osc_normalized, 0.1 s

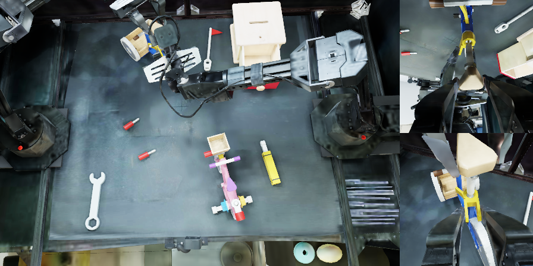R 203 66 142, 80 32 -51, 37 -93 -1, 21. L 226 75 212, -39 -32 -86, 64 -76 -1, 33. Camera -290 -27 914, 30 0 -95, -3 -100 -1

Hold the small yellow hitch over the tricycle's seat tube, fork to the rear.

[0.000, 0.000, 0.000, 0.000, 0.000, 0.000, 1.00, -0.001, 0.001, -0.013, 0.000, 0.000, 0.000, 1.00]
